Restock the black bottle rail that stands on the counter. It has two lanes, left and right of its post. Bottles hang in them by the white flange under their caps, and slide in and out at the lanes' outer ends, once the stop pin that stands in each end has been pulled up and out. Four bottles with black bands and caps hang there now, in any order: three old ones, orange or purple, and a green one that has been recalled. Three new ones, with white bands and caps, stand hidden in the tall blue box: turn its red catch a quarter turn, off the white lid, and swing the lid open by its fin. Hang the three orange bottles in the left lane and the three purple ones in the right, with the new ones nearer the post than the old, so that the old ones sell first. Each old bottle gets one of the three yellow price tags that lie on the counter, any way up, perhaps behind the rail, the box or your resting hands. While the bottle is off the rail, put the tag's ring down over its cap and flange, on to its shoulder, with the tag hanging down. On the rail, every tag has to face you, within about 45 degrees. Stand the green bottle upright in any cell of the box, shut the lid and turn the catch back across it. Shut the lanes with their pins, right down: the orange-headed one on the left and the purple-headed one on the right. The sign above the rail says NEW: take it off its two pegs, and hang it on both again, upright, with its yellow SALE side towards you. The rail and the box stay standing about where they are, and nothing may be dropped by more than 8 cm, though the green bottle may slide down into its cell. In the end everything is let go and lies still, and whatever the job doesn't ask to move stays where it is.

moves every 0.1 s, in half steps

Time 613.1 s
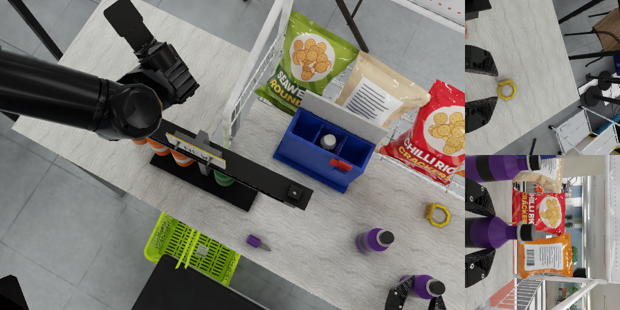C575 R596723246547512587588500453054e592656148 L459704353473583549579490560033e411609297

R488492477500500500519
R476486454500500500508
R460488447497500503500
R449488452494500507500
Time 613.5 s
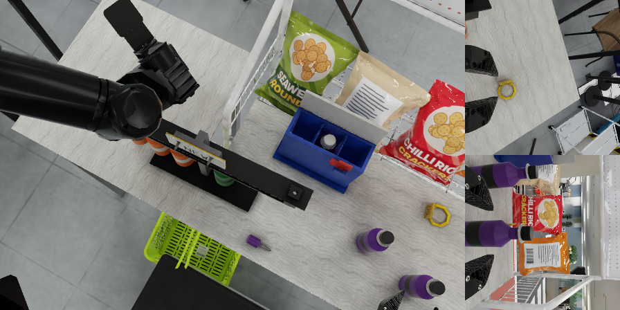C575 R591720238547512587588501452067e593654145 L459704353473583549579490560033e411609297

R427492487490496513495
R409498517486494519495
R393506550487490521500
R386516568489486520500
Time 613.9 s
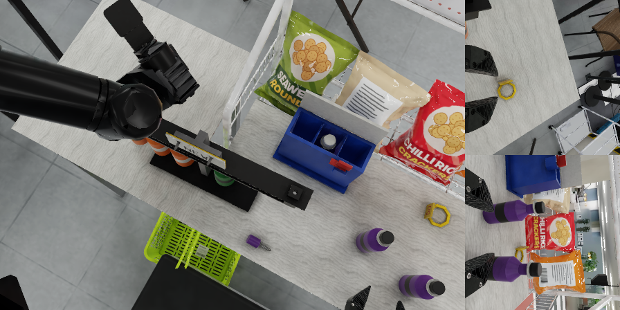C575 R572721243540526588590507457063e592654145 L459704353473583549579490560033e411609297

R387522581491484515500e476550519
R392524587493482509500e469556524
R399520589494480507500
R398518591495478504500
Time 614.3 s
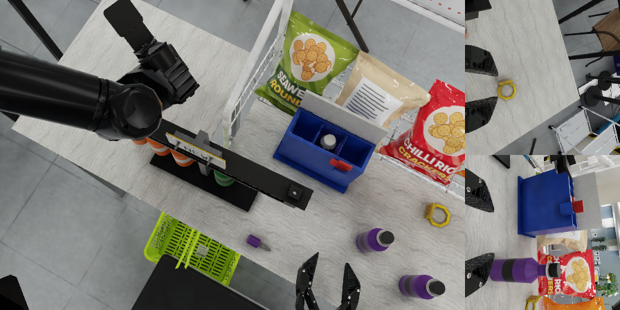C575 R549726261525534591594511469063e587665152 L459704353473583549579490560033e411609297

R398508593498478501500
R396502592497478499500
R393492585496478495500
R387480581497478493500e459544557
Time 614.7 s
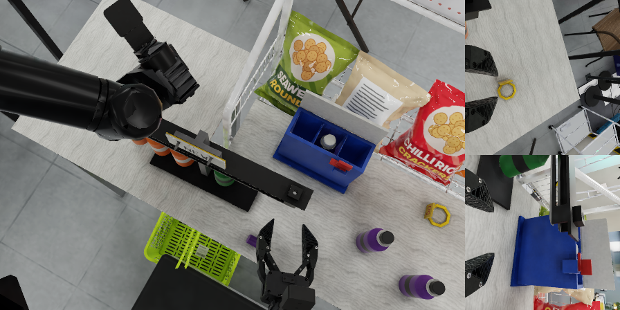C575 R527727279511536593598509485063e580675165 L459704353473583549579490560033e411609297

R385462571497478493500e457540557
R388448563496478491500
R398440552496482491500
R409438541497484493500
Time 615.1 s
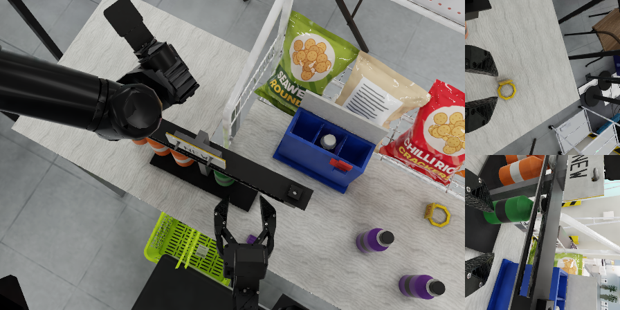C575 R504718290500540592600502499063e573681177 L459704353473583549579490560033e411609297

R434452524498488494500
R459464515500494496500e476510525
R481484506e483508507
R496494502
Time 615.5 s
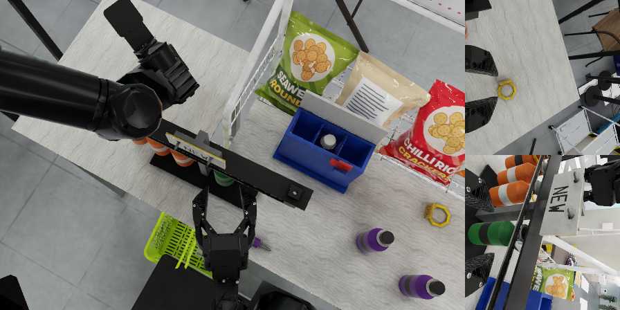C575 R497712293497540592600500503063e569683184 L459704353473583549579490560033e411609297

R504502498
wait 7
R500508515
R500514530
R498516546
